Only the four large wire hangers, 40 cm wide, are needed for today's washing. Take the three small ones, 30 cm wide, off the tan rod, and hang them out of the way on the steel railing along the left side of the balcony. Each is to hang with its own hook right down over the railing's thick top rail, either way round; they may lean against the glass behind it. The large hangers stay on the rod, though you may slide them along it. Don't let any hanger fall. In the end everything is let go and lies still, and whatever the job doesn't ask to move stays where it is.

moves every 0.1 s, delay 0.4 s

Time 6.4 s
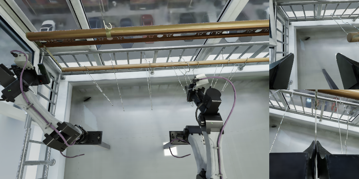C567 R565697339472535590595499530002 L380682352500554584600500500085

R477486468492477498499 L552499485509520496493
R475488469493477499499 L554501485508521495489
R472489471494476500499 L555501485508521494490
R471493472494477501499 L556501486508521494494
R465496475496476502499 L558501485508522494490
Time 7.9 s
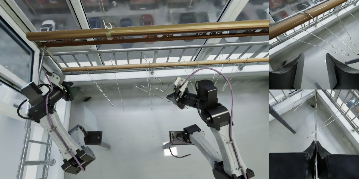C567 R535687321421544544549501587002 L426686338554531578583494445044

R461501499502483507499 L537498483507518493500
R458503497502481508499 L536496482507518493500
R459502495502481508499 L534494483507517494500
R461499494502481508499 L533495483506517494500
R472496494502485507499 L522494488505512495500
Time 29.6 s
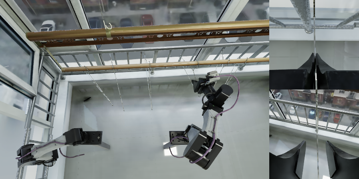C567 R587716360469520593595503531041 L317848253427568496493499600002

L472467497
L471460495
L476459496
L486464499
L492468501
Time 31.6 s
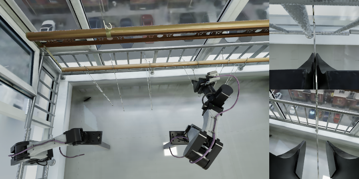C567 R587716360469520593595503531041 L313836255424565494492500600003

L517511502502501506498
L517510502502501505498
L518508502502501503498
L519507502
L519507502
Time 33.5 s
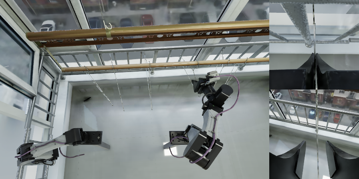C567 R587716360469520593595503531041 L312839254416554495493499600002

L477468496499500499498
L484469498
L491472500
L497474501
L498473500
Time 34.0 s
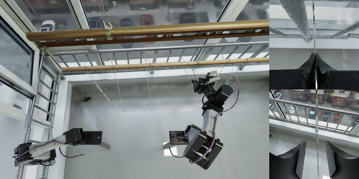C567 R587716360469520593595503531041 L311838254421561496493497600002

L499474499
L502477499
L505483499499500504498
L507487499499501504498
L507490499499501505498
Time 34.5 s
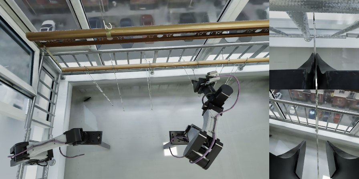C567 R587716360469520593595503531041 L312832254422563496492497600002

L508493499499501505498
L505495499499501504498
L504497500499501505498
L505500501499502505498
L507502501500502505498
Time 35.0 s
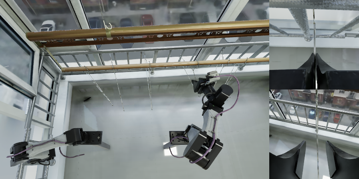C567 R587716360469520593595503531041 L316829255421560495492498600002

L508503502500502505498
L506502502500502505498
L504501503500503505498
L503501503500503504498
L503500503500503503498
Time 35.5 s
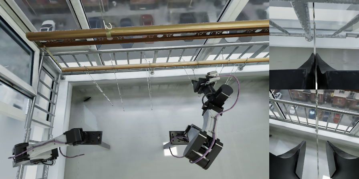C567 R587716360469520593595502531041 L319830254419558494491498600002

L503501503500503502498
L503501503
L503501503
L503501503
L503500503
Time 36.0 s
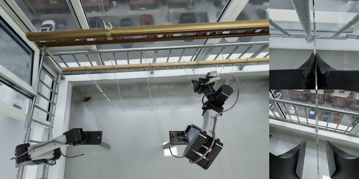C567 R587716360469520593595503531041 L319830254417555493491499600002

L502500503
L501499503
L501499503
L501505503
L500510502
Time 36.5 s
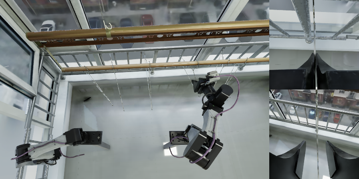C567 R587716360469520593595502531041 L319830254416554494491498600002

L499514503
L500516503
L500516502501501497498
L502514502501501496498
L503515502501501495498
L502517503501501495498
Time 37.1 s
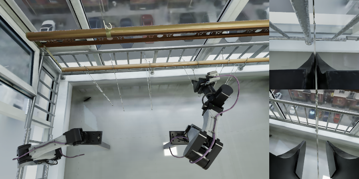C567 R587716360469520593595503531041 L319832254415552494492498600002

L501519502501500495498
L501519503501500494498
L503516503501500494498
L505514503501500493498
L506514502501500493498
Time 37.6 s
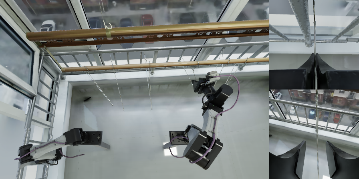C567 R587716360469520593595502531041 L317834254413550495493498600002

L506513502501500493498
L505513502501500493498
L506513502501500493498
L506512502501500494498
L507510502501500494498
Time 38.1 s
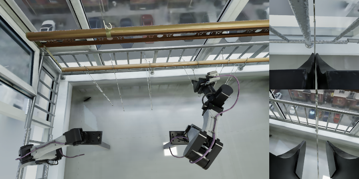C567 R587716360469520593595502531041 L316835254413549495493498600002

L506508502501500496498
L506506502500500497498
L506505502
L505504501
L505504502
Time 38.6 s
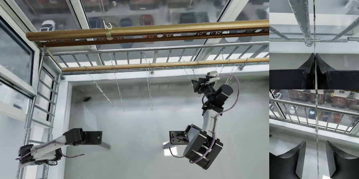C567 R587716360469520593595502531041 L316837254414552495493498600003

L505504502
L505503502
L504503502
L503503502
L502502501
L502502501
L502502501
L502502501
L502502501
L502502501
L502501501
L502501501
R500508505500499499500 L502501500
R500516509501498497500 L502501500
R500520511501499497500
R498522510501499497500
R498515509502499497500
R499511509503499497500
R500507506503500497500
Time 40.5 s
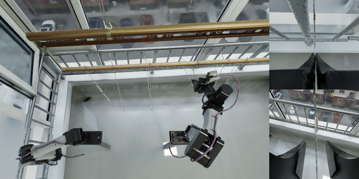C567 R587718361469521593595503531041 L317837254415552495494498600002

R499505503
R499503501501500498460 L501501500501499499529
R498503501501499499460 L501501500501499499529
R498504500500499499477 L499499499500499500522
R498504500 L480483493498500508500
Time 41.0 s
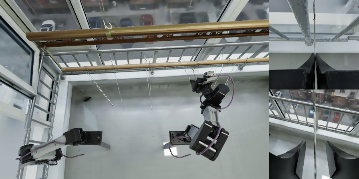C567 R587723363468521593595501532041 L317837254415552495494498600002

R498504500 L469475490496500512500
R498504500 L469474490496500512500
R499504500 L472476491497500511500
R499497499 L482467493497500509500
R500490498 L491458494498500508500
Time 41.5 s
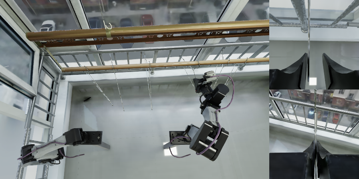C567 R587723364469520593595500532002 L326844257422563498493495600030

R500485496497500501499 L500449497498501505500
R501480494497500500499 L509450500499503502500
R503477495497500500499 L511456503500505501500
R504477494 L513459508500509501500
R504478493497501499499 L515461514501513500500
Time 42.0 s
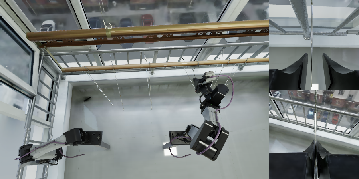C567 R587723364468520593595499533002 L321836256418557496493497600030

R504479491497501499499 L518461520501516499500
R505480493 L513470517501514500500
R506480492 L515472520501515499500
R506481490498500500499 L521475524502516497500
R505477489498500499499 L526471528503518496500
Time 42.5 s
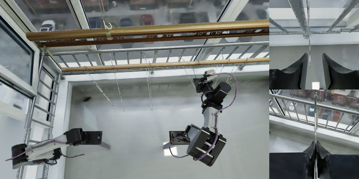C567 R586719362468524592594500533002 L327819258418558501499497600030

R503476491 L522478524503516497500
R501477488500498500499 L522480526503516497506
R502480484498498500499 L527481529503517495506
R503479481 L532476533504519494500
R500479484 L525480527504517495500
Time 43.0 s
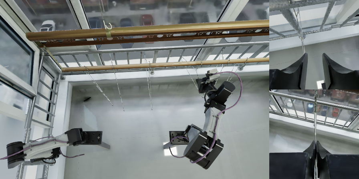C567 R589715359471528591595500531002 L331806264419557513514498599030

R499480480499497500499 L525481529504517496500
R500481476497496500499 L531483533505518494500
R502478471497497500499 L537479538505520493500
R499481476498496500499 L531484534505518494500
R484481473498492501499 L531484534505518494500
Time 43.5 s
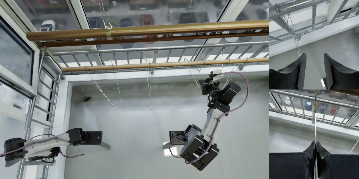C567 R591712355472531591596499530002 L336794271422557525529498596036

R473479471497488502499 L535485535506518493500
R468474466497487502499 L540479539506520493500
R471476471499489502499 L535485533506517493500
R464479473499487504499 L536486534506517493500
R456480474500485506499 L541487535507518491500
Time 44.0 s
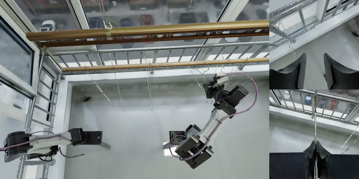C567 R594709347472537589595498531002 L342784279427557538545498589036

R451475473500483506499 L546482540507520491500
R457475478502486505499 L539486533507517492500
R454475478502485506499 L543489534507517490506
R452476476501484507499 L548490535508518488506
R448473475501483507499 L551484539508519489500
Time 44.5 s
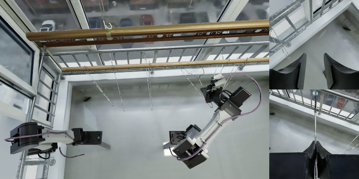C567 R587704339462541583591498542002 L349774287434556550560498580036

R456475478502486507499 L544488532508516490500
R456476477502486507499 L548490532508516488500
R457477477501486508499 L551491532508517486500
R453475476501483508499 L552483535508519488500
R461477479501487508499 L544486529507516489500
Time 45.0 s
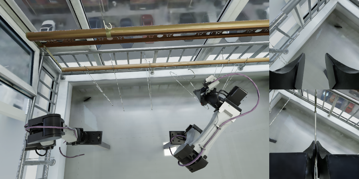C567 R574698333449542575582497558002 L355762297443554562574500568041

R463479481500488509499 L544485527508516489500
R462482482499487509499 L545482526508517489500
R459482483499485509499 L548476529508519491500
R470484488499490508499 L541480524507516492500
R473489492499492507499 L545481523508516491500
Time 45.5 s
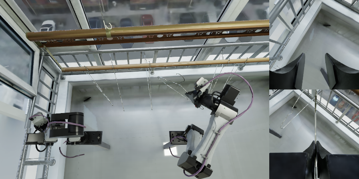C567 R562694328436540565570496572002 L366755306456554572584496554041

R471493495498491506499 L548481522508517490500
R465496494498488505499 L552475524509519491500
R476494498498493504499 L543479519508515492500
R476494501499494504499 L545479518508515491500
R471494502500493504499 L548479518508517490500
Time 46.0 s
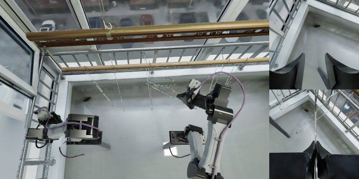C567 R549691324422536551554498584002 L376748313470552580592495539041

R462497501500489504499 L552473520508520491500
R474496503499494504499 L542478515507515491500
R474495507499495504499 L543478513507514490500
R469495507500493504499 L545477512508515490500
R459497503500489505499 L550472513508518491500
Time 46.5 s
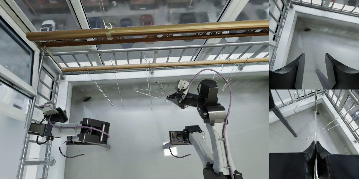C567 R536692321413535534537500593002 L387740319485548586598494520041

R456498503500488505499 L551470512509519491500
R457496505501489505499 L551470511508519490500
R456493505502489506499 L551471509508519489500
R469490504503493506499 L540478505506514489500
R469488503503493506499 L539477503505513488500
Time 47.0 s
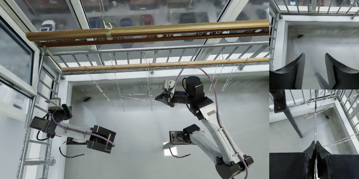C567 R522694321408534518520502598002 L398731325501543590600496501041

R466487503503491507499 L540476502505514488500
R457491502502488506499 L546471503506518489500
R468488502502491506499 L537476501505513489500
R481477502503495507499 L538475499504514488500
R492470502504498508499 L541472498504516487500
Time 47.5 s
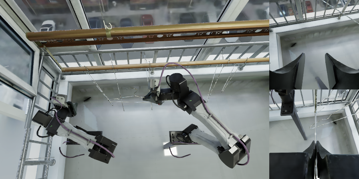C567 R507698322405532504505503600002 L410723328519538591598497481041

R495471501503499507499 L541472498504517488500
R496476499502499506499 L543469496504519488500
R497478499501499505499 L543468495505520489500
R498480498501499504499 L537470495504517490500
R499486497501498503499 L537468494505518491500
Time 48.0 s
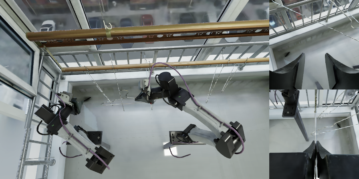C567 R498701323405532496497503600002 L422715330537532587592497462041

R500493497 L537466494505519491500
R501497497 L533470494505518492500
R501498498 L534470491505519492500
R501499499 L536469489505520493500
L532473489504518494500
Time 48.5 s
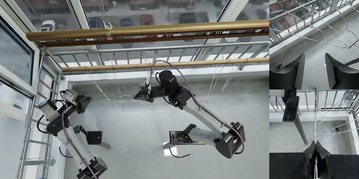C567 R497696323404528496496501600002 L435706329558526578581495442041

L531473488505517494500
L527476489504515494500
L528477488504516495500
L519484491501511496500
L514487494501508497500
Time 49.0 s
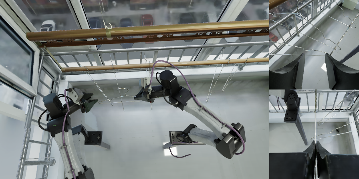C567 R497695322404527495495501600002 L447698327576518562564496423041

L512489495500506497500
L513489495500507498500
L511490496500506498500
L509492497500505498500
L508492498499504498500
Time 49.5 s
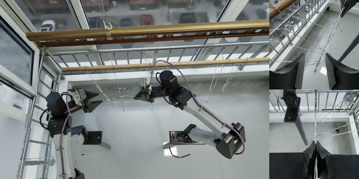C567 R497695322404527495495501600002 L456692323586512549550499413041

L508493498499504498500
L508494499498504499500
L506495500498503499500
L503497501497501499500
L501498503
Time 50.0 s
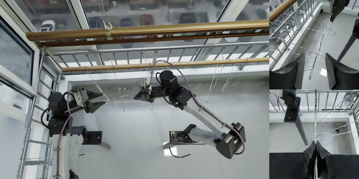C567 R497695322404527495495501600002 L460689321590509542542502409041

L500498503497500499500
L500499502497500499500
L500499502497500500500
hold
hold
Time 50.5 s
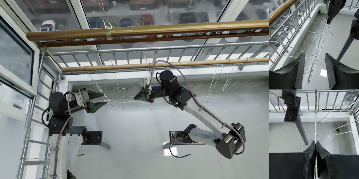C567 R497695322404528495495501600002 L462688320592508539539503408041

hold
L500503498
L500503498
L504505499498505499500
L507507499498509499500
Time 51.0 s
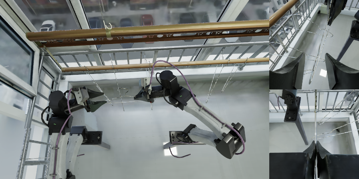C567 R497695322404528495495502600002 L462687321592508539539502408041

L509508499499513499500
L511508498501515499500
L511506497503516499500
L510506496505517499500
L510506496506516498500
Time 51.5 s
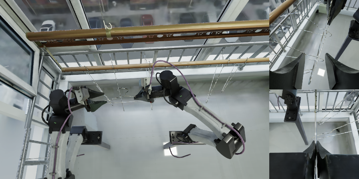C567 R497695322404528495495502600002 L462688322593509536537498407041

L510504496507516498500
L511503495507516498500
L511505495507515498500
L512507496507513498500
L513506495508511498500
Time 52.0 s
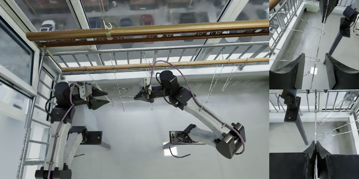C567 R497695322404528495495502600002 L466691323597510522523493403041

L511505495507508498500
L510508496505505498500
L508508498503503498500
L508509499
L506507500
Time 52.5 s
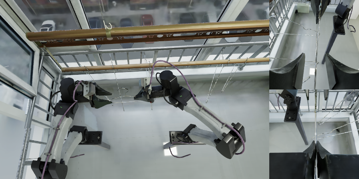C567 R497695322404528495495502600002 L470693322599509509510496401041

L506507501
L506508501
L506509501
L504508501
L502507502
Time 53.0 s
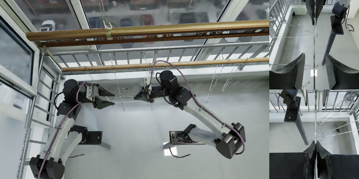C567 R497695322404528495495502600002 L473695321600507505505498400041

L501506502
L501506501
L501507500500500500460
L501507500500500500460
L500506500500500500476
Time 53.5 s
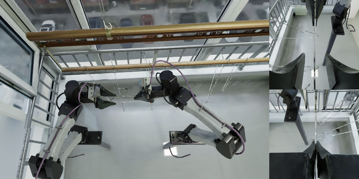C567 R497695322404528495495502600002 L474695322600507505505499400041

L500504500
L500503500
L500503500
L500502499
L500502499
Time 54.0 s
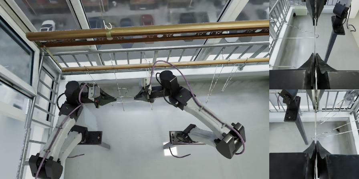C567 R497695322404528495496502600002 L475696322600506505505499400002

L500502499
L500502499
L500502499
hold
hold
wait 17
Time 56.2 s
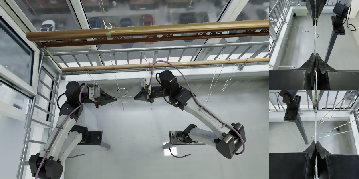C567 R497696322404529495496502600002 L475697322600506505505500400002

R500499500500500501530
R500498500500500501530
R501500500500500500523
R503506497497500498500 L500492502503500499498
R504508496497500497500 L500491503504500499498
R503508496497500497500 L500491502504500499498
R503508496497500497500 L500491502504500499498
R511499497497500497500 L500491502504500499498
R518489497497500497500 L500492502504500499498
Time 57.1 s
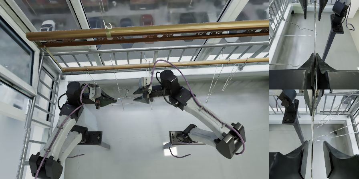C567 R496693323403525496496498600031 L475699321600508505506496400002

R527475498 L491483502501494504498
R534464500 L482475502498487509498
R541473501501504499500 L477474500495484513498
R544488501499508498500 L475485495491483514498
R542500500498510497500 L477500492486485514498
R541506504498513497500 L475503492483484515498
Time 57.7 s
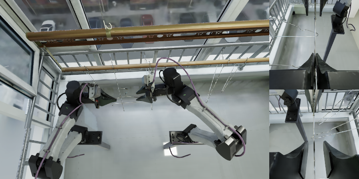C567 R501689324404527497497502600031 L474695322599509507508498400002

R541511507498516497500 L473498492484483516498
R532513506497513498500 L477499492486486513498
R532519507496514498505 L476501492484485514498
R534522510496516497505 L474501492482483515498
R528521509496514497500 L478501494485486512498
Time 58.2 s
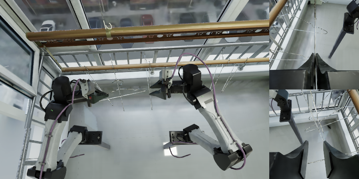C567 R518680327404526513514499599031 L466681322594522527528501404002

R529520510497515498500 L476498493485485513498
R533521512497517498500 L473499492484483514498
R529521512497515498500 L478500493486487511498
R530520512497516498500 L476500494486485511498
R532521513497518497500 L474502492484483512498
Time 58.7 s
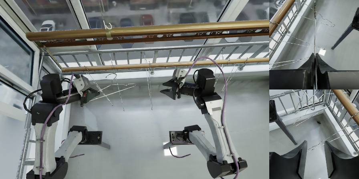C567 R531682331409526534535500594035 L457673322583537542546499411002

R529520512497515498500 L479500494487486511498
R533520514497518498505 L477501495487483511498
R536522515497519498505 L475505494487480511498
R531520512497516498500 L479505495488483508498
R534519514498518498500 L477506495491481507498
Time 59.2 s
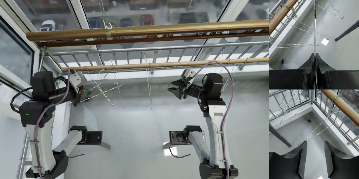C567 R543685336419526552554500584035 L449667321568552552561500421002

R538518515498519498500 L474507494493478507498
R535518514498518498500 L477506495494480506498
R538517516499518497500 L474507489497479506498
R540517516500519497500 L469509484498477506498
R538516515500518498500 L472510483498480505498
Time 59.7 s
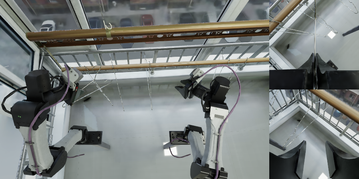C567 R554689340432528568570501571040 L441664321550562561575505433002

R540516515500519498500 L469518487496480506498
R542515515501520498500 L466526494492479507498
R540514514501519498500 L469528500490480506498
R542514514500519498500 L470530508489483505498
R543513514501519498500 L469530513490485503498
